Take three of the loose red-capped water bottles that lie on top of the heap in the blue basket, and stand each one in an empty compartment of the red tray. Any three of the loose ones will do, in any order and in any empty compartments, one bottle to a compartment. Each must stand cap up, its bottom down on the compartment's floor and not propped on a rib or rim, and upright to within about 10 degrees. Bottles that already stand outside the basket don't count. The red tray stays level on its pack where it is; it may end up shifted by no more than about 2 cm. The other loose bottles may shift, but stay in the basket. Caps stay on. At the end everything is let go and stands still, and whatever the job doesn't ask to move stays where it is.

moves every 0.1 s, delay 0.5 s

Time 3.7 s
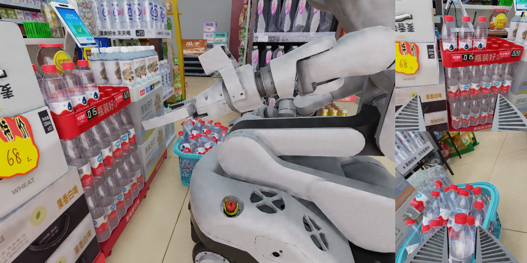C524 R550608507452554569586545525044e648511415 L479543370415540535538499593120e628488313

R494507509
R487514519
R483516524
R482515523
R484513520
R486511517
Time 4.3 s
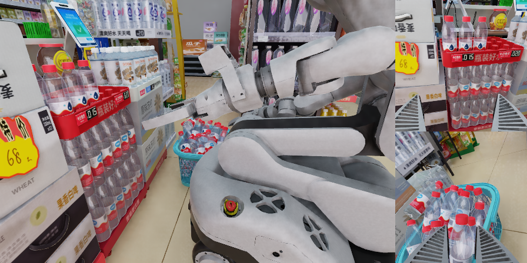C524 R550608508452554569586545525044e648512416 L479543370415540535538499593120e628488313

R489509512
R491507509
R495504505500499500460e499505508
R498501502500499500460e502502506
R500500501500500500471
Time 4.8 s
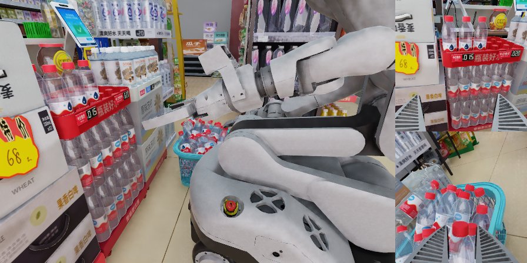C524 R544615518452554569586545524044e641521422 L479543370415540535538499593120e628488313

R500500500500500500471
R500500500500500500471
hold
hold
hold
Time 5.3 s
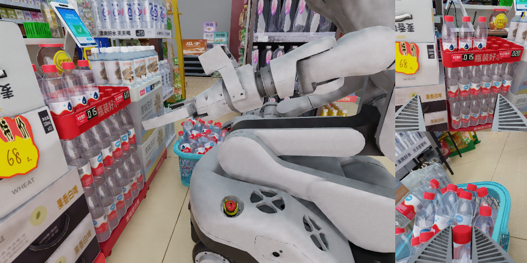C524 R541618521451554569586545525029e639524425 L479543370415540535538499593120e628488313

hold
R502489506
R505479513
R507467518
R507461518
R498452510
R490447502
R479448491503496501490
R472451482505493501490
R468457475505491501490
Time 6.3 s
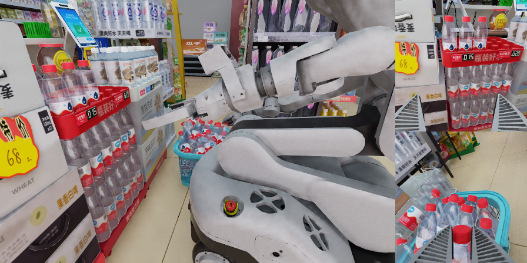C524 R542608526452554569586545524029e644522427 L479543370415540535538499593120e628488313

R466459473506490501490
R464463471507489501490
R463464470508488502490
R461464469509488502490
R460464469509488502490
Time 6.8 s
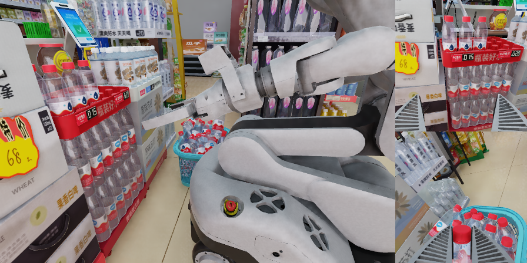C524 R535586525449552568584545529029e650518428 L479543370415540535538499593120e628488313

R460465470508488502490
R460465469508487502490
R460464469509487502490
R460463469509488503490
R459463469509488503490
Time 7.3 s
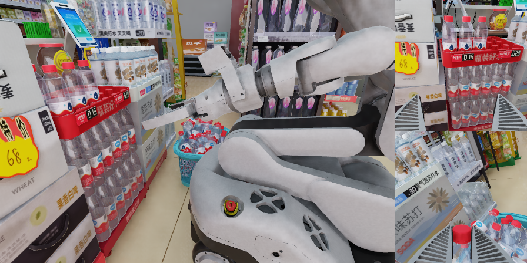C524 R516567507433542562574542552029e652518431 L479543370415540535538499593120e628488313

R459463469509488502490
R460462469509487502490
R460462470509488503490
R460462469509488503490
R459462469508487503490
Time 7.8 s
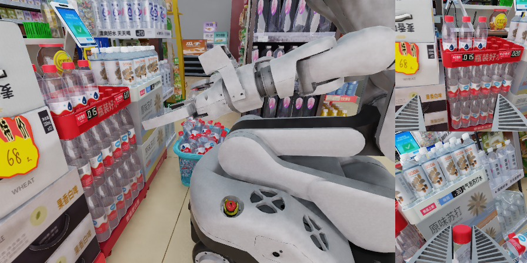C524 R497551490420532551560535572029e648522438 L479543370415540535538499593120e628488313

R460461469509487503490
R460461468509488503490
R460461468508488503490
R460460470508488503490
R460460468508488503490
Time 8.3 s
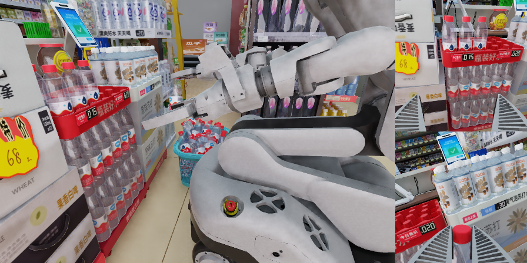C524 R477535474410524536541525588029e636530445 L479543370415540535538499593120e628488313

R460461468508488504490
R460462469508488503490e445503519
R461462469508488503490e442499518
R464463472508489503490
R468467475507491503490
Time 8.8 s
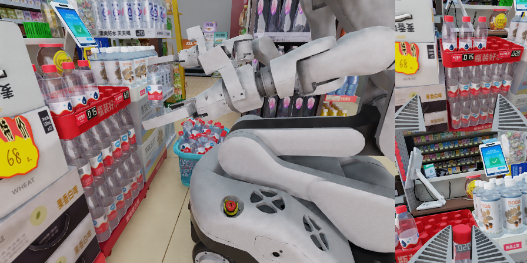C524 R458519457403517517520513597029e616537452 L479543370415540535538499593120e628488313

R482479486504495502490
R494489496
R499497500
R499498500
R500498500
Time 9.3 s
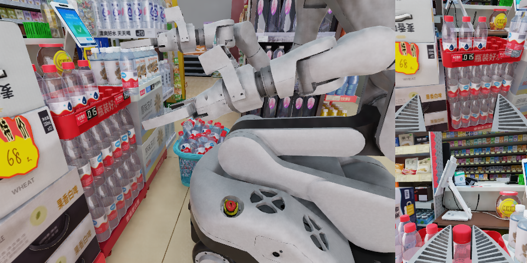C524 R439504442401512499499501600029e592538460 L479543370415540535538499593120e628488313

R500497500
R500498501
R500498501
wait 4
R487498500
R474497499
R467496498500500499490
R466495497
R466498496
R467500496
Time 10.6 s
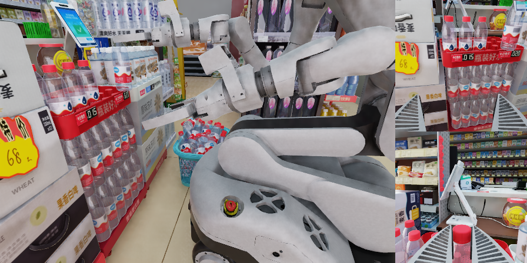C524 R435500439401511496496498600029e584537461 L479543370415540535538499593120e628488313

R476510499
R485521499500500500490
R494518499
R499519500
R500521500
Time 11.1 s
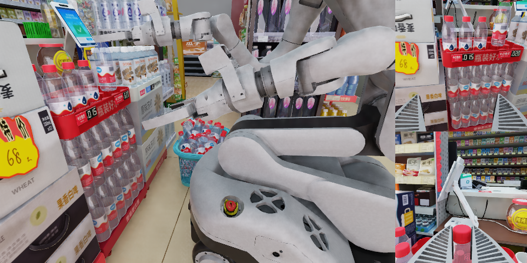C524 R420500439401513496496498600029e572533459 L479543370415540535538499593120e628488313

R500524500
R501517500
R501515499
R501513500
R501512500
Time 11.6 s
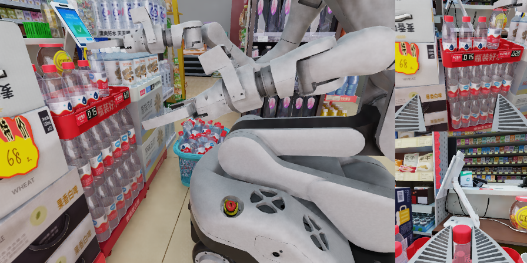C524 R414507438401512496496499600029e571532459 L479543370415540535538499593120e628488313

R501510500
R500510499
R500510499
R501509500
R501509500
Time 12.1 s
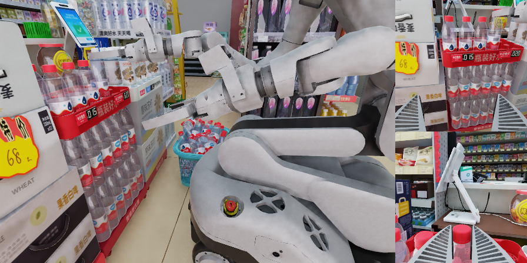C524 R414513438401513496496499600029e574534459 L479543370415540535538499593120e628488313

R501507500
R501505499
R501504499
R501503499
R501503499
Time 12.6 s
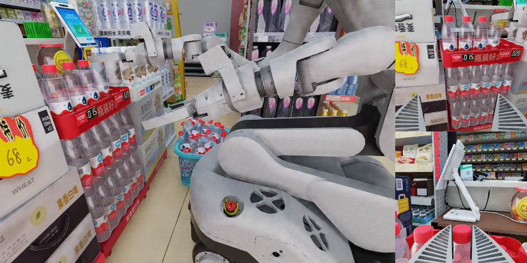C524 R414516438401513496496499600029e575534459 L479543370415540535538499593120e628488313

R500503500
hold
hold
hold
hold
R500500500500500500524
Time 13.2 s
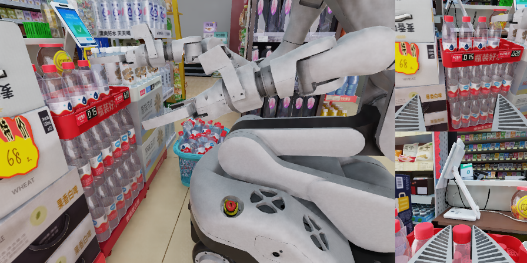C524 R414517438401513496496499600029e575534460 L479543370415540535538499593120e628488313

R500500500500500500524
R500500500500500499521
hold
hold
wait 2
R514498501
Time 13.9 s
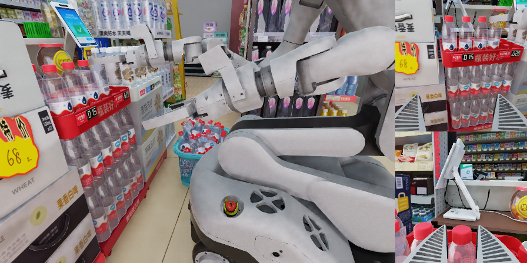C524 R414517438401513496496498600049e575534460 L479543370415540535538499593120e628488313

R528497501
R541503503
R547505504499501499500
R552516511497504497500
R555526518495507494500
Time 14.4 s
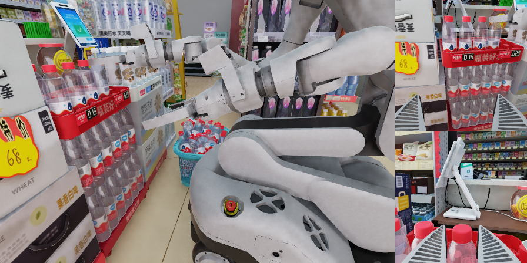C524 R415517438401513496496498600051e577535460 L479543370415540535538499593120e628488313

R551539525492511492500
R546546529490513491500
R543547530489513491500
R542545530489514491500
R542546530489514491494
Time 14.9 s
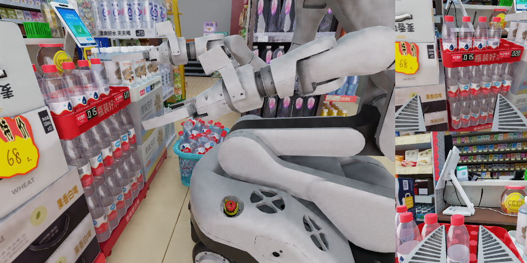C524 R436517442401514500500502600051e594538460 L479543370415540535538499593120e628488313

R542545530489514492494
R543545530490514492500
R543545530489514491500
R543544531489514491500
R542543531489515492500
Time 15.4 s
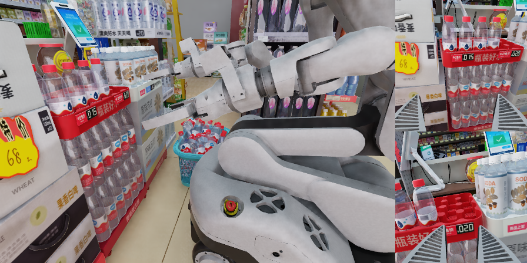C524 R458537458406530519525516596050e615537450 L479543370415540535538499593120e628488313

R542543530489515492500
R542545530489514492500
R542545530490514492500e500489468
R543544530490515491500e493490466
R543545528489514491500
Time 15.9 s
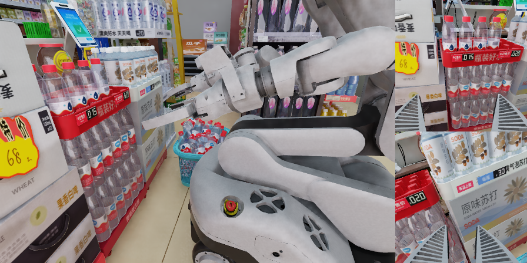C524 R478558475419547535551527582045e628533439 L479543370415540535538499593120e628488313

R541545528489514491500
R540543527490514491500
R537540526490513493500
R532535524491511494500
R528531521492510494500
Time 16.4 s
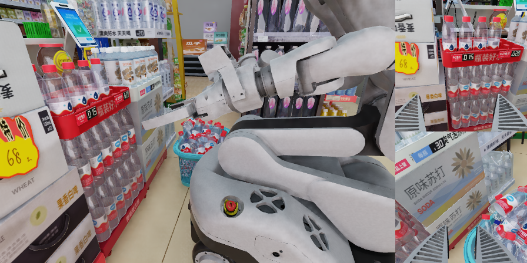C524 R496576491435563544572530563045e630529427 L479543370415540535538499593120e628488313

R522525517493508495500
R518522514494507496500
R508512506497504498500
R500504500
hold
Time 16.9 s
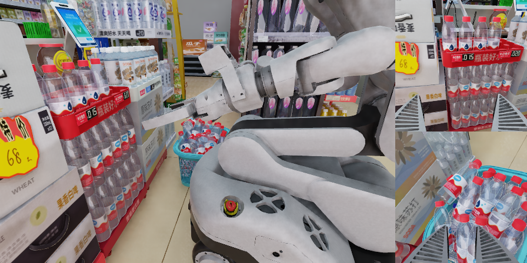C524 R518598508458579544589527536045e621529422 L479543370415540535538499593120e628488313

hold
hold
R495512505
R490524511
R489527517
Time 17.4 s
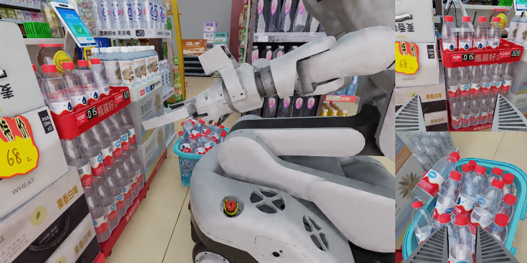C524 R524605512465584542593525526045e615531423 L479543370415540535538499593120e628488313

R488525518
R490521517
R491518515e495507517
R493514512e498505515
R494510508
R496504504501499500460
R498501502501499500460
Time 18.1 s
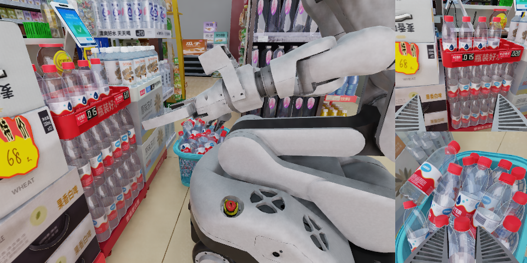C524 R519617517465584541593525527045e610534428 L479543370415540535538499593120e628488313

R499499502500500500471
R499499502500500500471
R500499502500500500471
hold
hold
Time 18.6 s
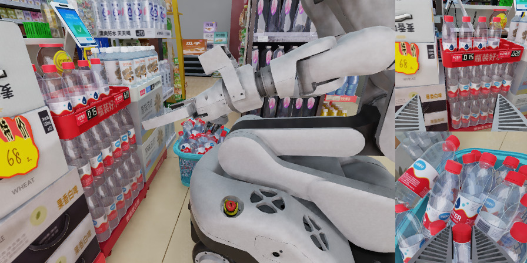C524 R517622521465584542593525527029e609535433 L479543370415540535538499593120e628488313

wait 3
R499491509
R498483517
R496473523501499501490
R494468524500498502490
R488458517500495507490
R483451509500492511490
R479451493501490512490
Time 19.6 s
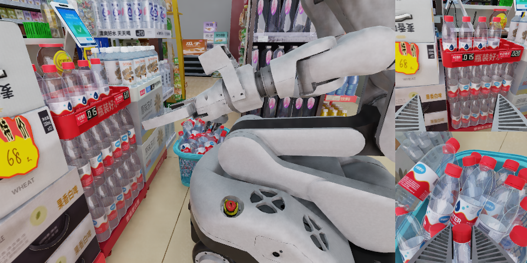C524 R517620523466584542593525527029e608536435 L479543370415540535538499593120e628488313

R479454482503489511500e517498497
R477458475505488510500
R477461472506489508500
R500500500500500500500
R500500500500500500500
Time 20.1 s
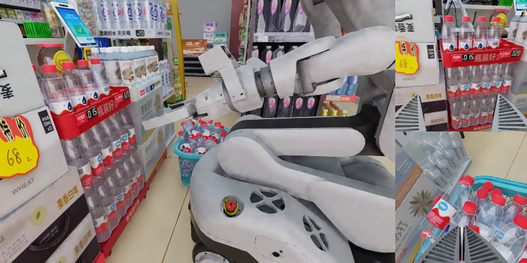C524 R511600532453579539587536534002e608537442 L479543370415540535538499593120e628488313

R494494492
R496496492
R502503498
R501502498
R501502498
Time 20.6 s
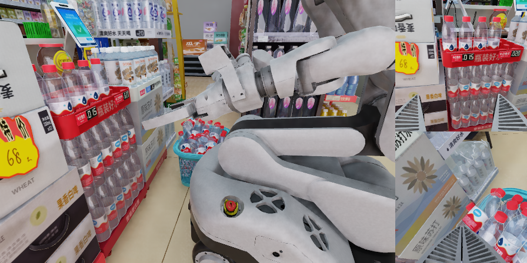C524 R503585526439570536577543546000e614537441 L479543370415540535538499593120e628488313

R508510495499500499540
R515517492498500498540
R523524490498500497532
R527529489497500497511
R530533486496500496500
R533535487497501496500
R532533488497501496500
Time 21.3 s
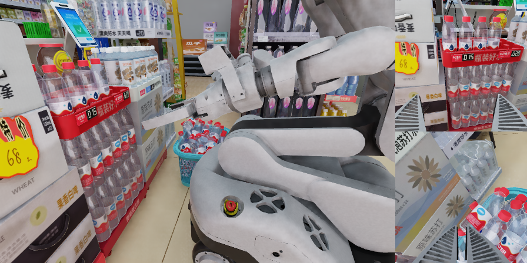C524 R504585523438570535576544548023e616536440 L479543370415540535538499593120e628488313

R529531487496501497500
R524526490497501497500
R522523491498501497500
R512513494e511496500
R506506497e506498502
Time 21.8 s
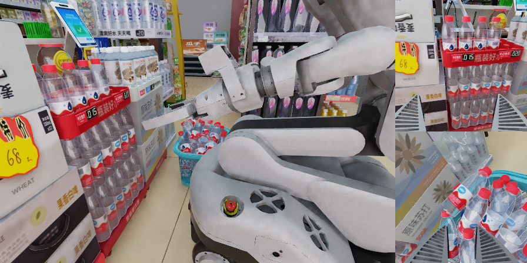C524 R516598518441574532578542546044e625533436 L479543370415540535538499593120e628488313

R502502499
R501502499
R501502499
R501502499
hold
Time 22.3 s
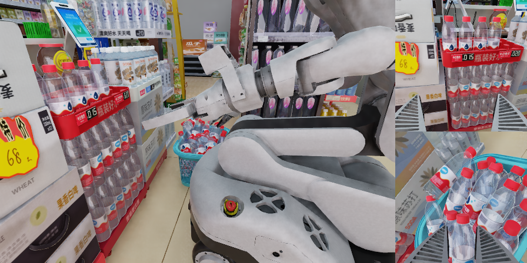C524 R525608514444577530580541544044e632530434 L479543370415540535538499593120e628488313

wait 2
R493510506498497500500
R485519512497494500500
R480521516498494500500
R479520514499496501500
R482517511
R484515509
R486511508
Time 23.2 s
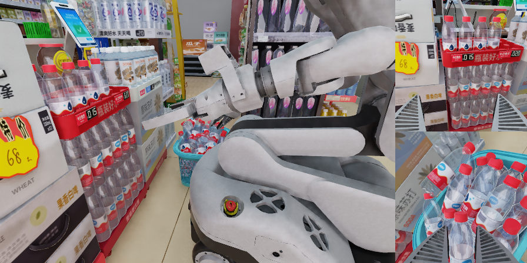C524 R524612515444578527579541545044e631531437 L479543370415540535538499593120e628488313

R489507507
R493502505500500500460
R496499503500500500460
R499499502500500500471
R499499502501500500472
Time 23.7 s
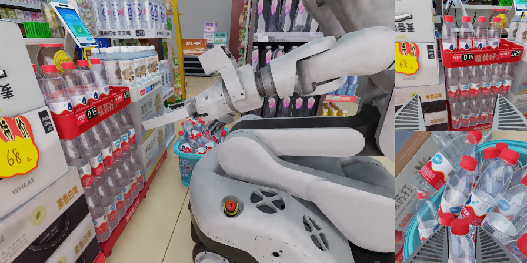C524 R517622520443579523577542548044e623535446 L479543370415540535538499593120e628488313

R499499502501500500472
R499498502
R499498502
R499499502
R499499502
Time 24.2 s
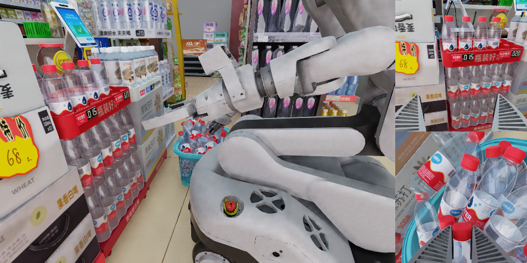C524 R515623521443579523577542548029e621536448 L479543370415540535538499593120e628488313

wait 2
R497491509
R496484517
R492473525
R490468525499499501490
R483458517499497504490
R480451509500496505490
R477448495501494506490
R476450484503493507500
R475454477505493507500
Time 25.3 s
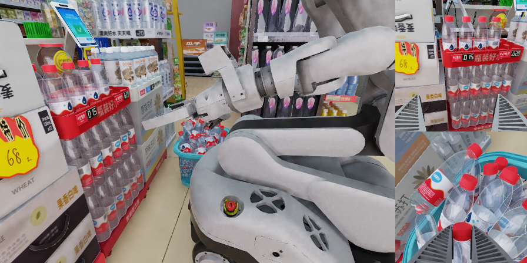C524 R514617528443579523578542547029e618537451 L479543370415540535538499593119e628488313

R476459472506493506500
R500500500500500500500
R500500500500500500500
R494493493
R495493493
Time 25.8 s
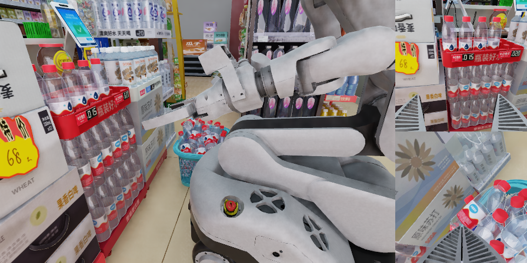C524 R503592529433572521569548554000e615538457 L479543370415540535538499593119e628488313

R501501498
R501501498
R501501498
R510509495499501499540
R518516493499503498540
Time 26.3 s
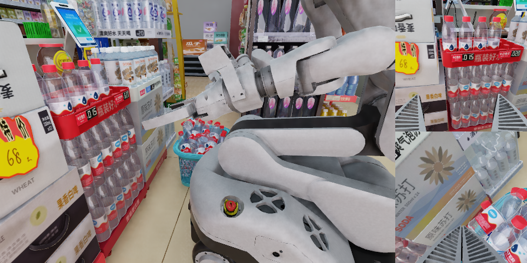C524 R498585525430569521565548559000e615538455 L479543370415540535538499593119e628488313

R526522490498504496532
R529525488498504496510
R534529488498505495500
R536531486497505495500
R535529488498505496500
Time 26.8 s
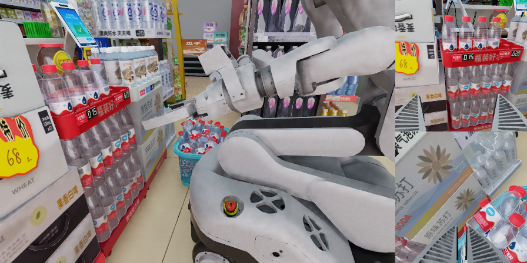C524 R500586525431569521565548558013e616537454 L479543370415540535538499593119e628488313

R532526488498504496500
R527523489498504496500
R522519491498503497500
R513511495
R506505498
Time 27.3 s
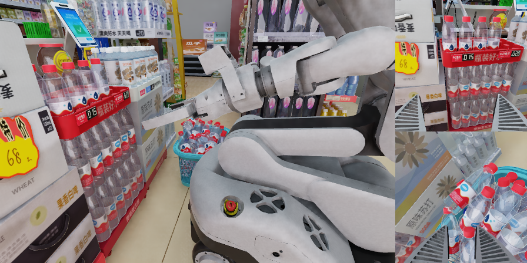C524 R516600520438575525574544551043e626534444 L479543370415540535538499593119e628488313

R502502499
R501502500
hold
hold
hold
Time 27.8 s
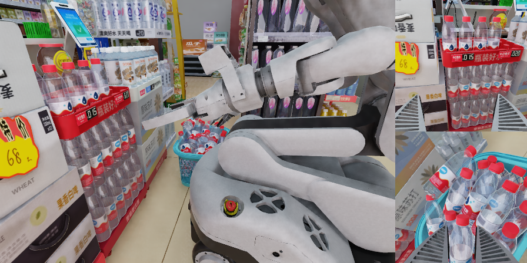C524 R526608516443578526578542546043e631531438 L479543370415540535538499593119e628488313

hold
R492510504501501500500
R484520509501503500500
R478522510500503501500
R477522511500503501500
R479519510
R481515509501502501500
R486510507
